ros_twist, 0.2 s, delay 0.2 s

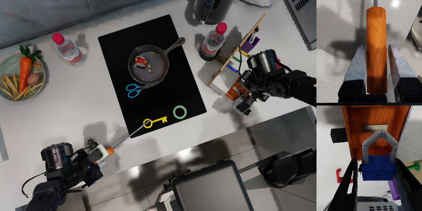R 300 -339 105, 25 -7 -97, 85 50 18, 36. L 255 222 106, 12 -39 -91, -96 -29 0, 22. Camera 230 24 906, 15 -6 -99, -38 -93 0

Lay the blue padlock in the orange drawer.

right_twist: {linear: {x: 0.009, y: -0.004, z: -0.099}, angular: {x: -0.07, y: 0.01, z: -0.12}}
right_gripper: {position: 0.000}
left_twist: {linear: {x: 0.000, y: 0.000, z: 0.000}, angular: {x: 0.00, y: 0.00, z: 0.00}}
left_gripper: {position: 0.000}
